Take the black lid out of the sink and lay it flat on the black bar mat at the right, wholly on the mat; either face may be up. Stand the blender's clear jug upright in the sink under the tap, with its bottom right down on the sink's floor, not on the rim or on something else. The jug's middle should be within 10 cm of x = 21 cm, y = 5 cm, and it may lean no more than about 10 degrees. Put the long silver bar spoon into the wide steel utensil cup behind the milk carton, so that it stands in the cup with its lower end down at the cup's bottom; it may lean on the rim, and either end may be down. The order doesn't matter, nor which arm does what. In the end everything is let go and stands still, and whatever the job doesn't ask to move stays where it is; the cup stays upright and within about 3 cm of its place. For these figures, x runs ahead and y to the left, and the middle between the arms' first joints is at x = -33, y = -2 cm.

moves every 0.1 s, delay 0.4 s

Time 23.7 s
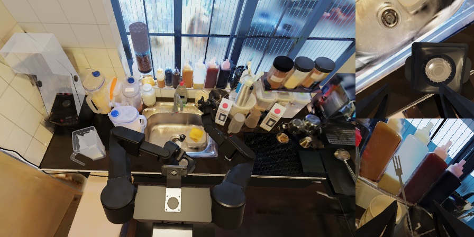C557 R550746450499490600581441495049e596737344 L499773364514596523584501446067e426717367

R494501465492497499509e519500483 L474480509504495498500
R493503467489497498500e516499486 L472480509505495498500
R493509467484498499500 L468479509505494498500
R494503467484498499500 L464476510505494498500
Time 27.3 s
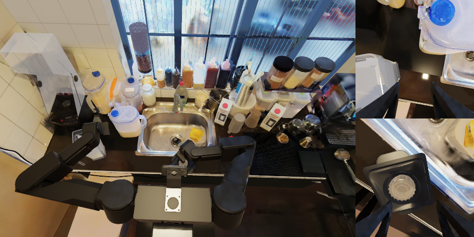C557 R515781357500600507574495567064e589722356 L399734381493590544598499519044e360689300

R499504498498498498500 L482496492499494500500
R499502501 L486496493499495500500
R499503500499500499500e493488506 L486497493498495500500
R498505497e491486508 L487497493498495500500
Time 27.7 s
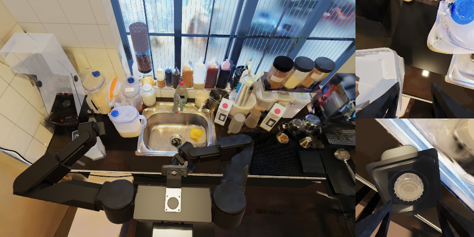C557 R514783355500600503574498567064e586721358 L394735379491591540597499525044e360688298

R500502501500499498500 L486496493499495500500
R499500502 L486496493499495500500
L489496494500496500500
Re497492503 L492496496
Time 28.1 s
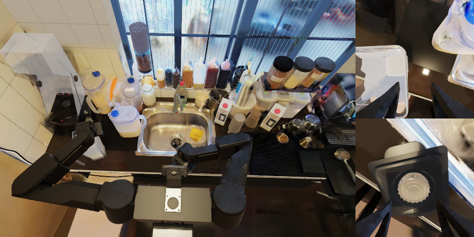C557 R513786354500600500574500567064e584719359 L391735378490593536596499529044e359688296

Re497492503 L494497495
R502497503 L494496495
R501496504 L494497495
R501497504 L494497495
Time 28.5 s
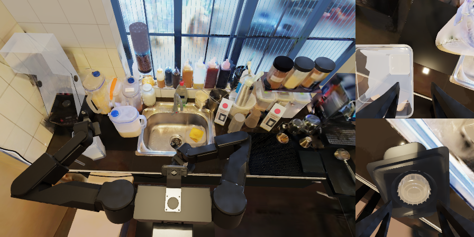C557 R512787354499600500574501567064e583717360 L389735378489593536595500531044e359687296

R501498502 L497498496
R500499501 L500499498
hold
hold
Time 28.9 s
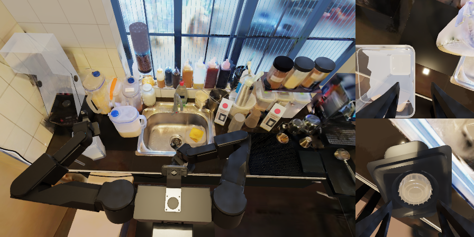C557 R513786354500600500574500567064e582716361 L388735377488593536595500532044e359687295

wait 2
R500501500 L503503495499501500500
R499503501 L506506491
R499504501 L505512495
R499505500 L504518500
R500508498e497498502 L501527502
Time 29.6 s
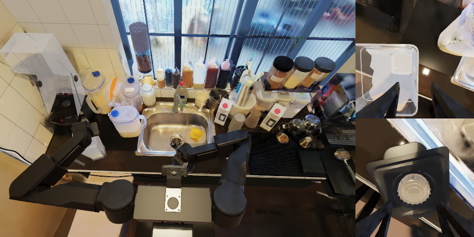C557 R513786354500600501574499568064e582716361 L388734376488593535594500533044e359687294

R500510497e497499501 L501531504497502499500
R501507500 L500527502
R500504502 L500521502
R500503500 L503513502499500500460
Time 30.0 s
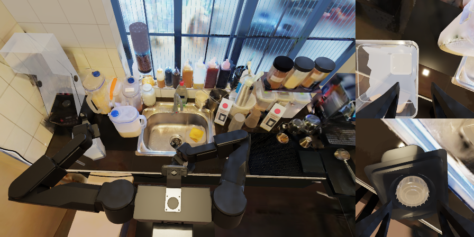C557 R512788355500600500574500567064e581716361 L388739376487592537594500533044e359687293

R500502499 L504509502499501500460
R499502499 L506506503499501499471
R500502499 L505506502499501499491
R500502499 L506506502
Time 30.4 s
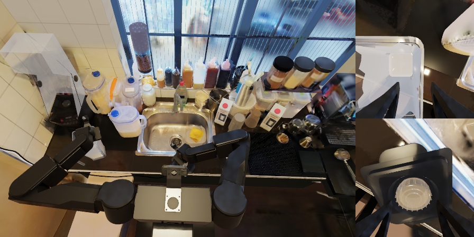C557 R513789355501600500574499567064e581716361 L387745376487592536594500533030e359687294

L506506501
L506506501
R500503500 L505504501
R500506500 L504503501
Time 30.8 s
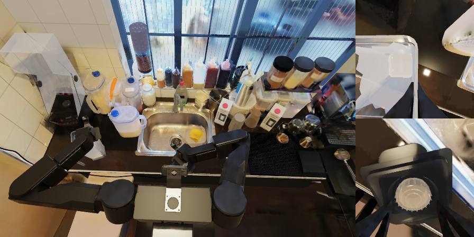C557 R513789355501600501574499567064e581716361 L386745376487592536594500533004e359687294

R500508499 L504498501
R501509497 L503493500
R500509496 L503488500
R500507496 L502486502
